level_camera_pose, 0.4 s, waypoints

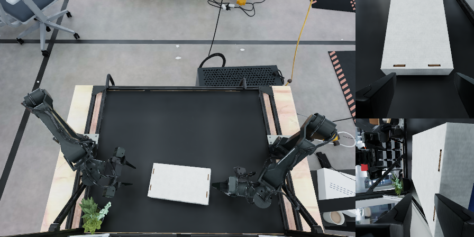R 151 902 115, -95 27 15, 28 96 -2, 23. L -191 881 153, 81 58 -10, -14 2 -99, 60. Camera 1025, 0 91 42, 100 0 0
R538725279405527515528596498023 L452720288581558490486502401060

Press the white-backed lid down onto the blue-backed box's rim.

R532725279412547512546588495009
